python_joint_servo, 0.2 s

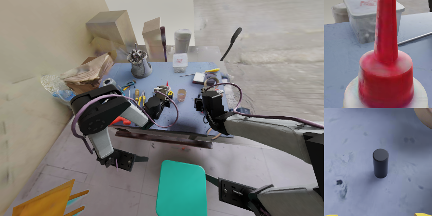R joints 34 105 47 20 20 14, 407 -104 72, 81 14 -57, 17 -99 0, 43. L joints -34 117 35 74 -26 -3, 416 109 101, 98 -15 -13, -15 -99 -1, 40. Camera 60 -2 568, 45 21 -87, 23 -97 -12
right.servo_j([0.597, 1.836, 0.829, 0.352, 0.346, 0.249])
right.gripper.move(0.043)
left.servo_j([-0.600, 2.046, 0.619, 1.285, -0.449, -0.051])
left.gripper.move(0.040)

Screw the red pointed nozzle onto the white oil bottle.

right.gripper.move(0.044)
left.servo_j([-0.500, 2.124, 0.761, 1.290, -0.326, -0.018])
left.gripper.move(0.027)
